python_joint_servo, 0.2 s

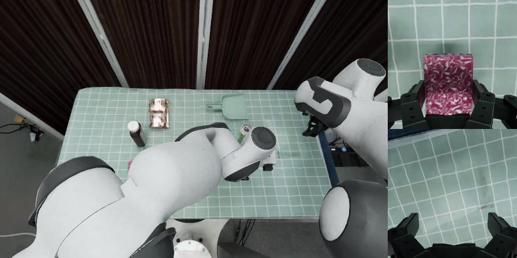R joints -4 17 -18 -118 7 134 31, 548 -458 159, 0 0 -100, -98 20 0, 85. L joints -34 30 -15 -116 13 146 -13, 396 -208 56, 1 -2 -100, -100 -1 -1, 54. Camera 183 -11 888, 41 -1 -91, 2 -100 2
right.servo_j([-0.064, 0.290, -0.309, -2.063, 0.120, 2.334, 0.543])
right.gripper.move(0.085)
left.servo_j([-0.589, 0.526, -0.268, -2.027, 0.231, 2.544, -0.229])
left.gripper.move(0.054)

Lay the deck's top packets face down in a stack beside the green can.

left.servo_j([-0.624, 0.610, -0.249, -1.926, 0.246, 2.505, -0.257])
left.gripper.move(0.014)
